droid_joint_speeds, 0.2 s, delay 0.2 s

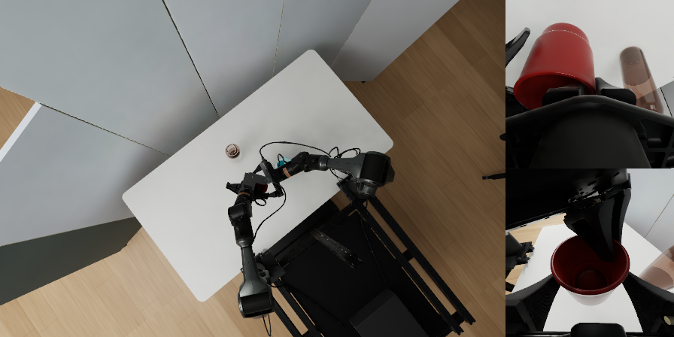R joints 36 108 -49 -68 -41 39, 288 48 155, 21 86 -46, 97 -25 -2, 100. L joints -26 92 -67 -18 45 37, 318 68 190, 26 -39 -88, 83 56 -1, 12. Camera 294 74 1164, 6 -5 -100, -65 -76 0

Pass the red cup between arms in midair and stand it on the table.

[-0.03, -0.02, 0.00, -0.09, -0.05, 0.11, 0.40, 0.00, 0.00, 0.00, 0.00, 0.00, 0.00, 1.00]
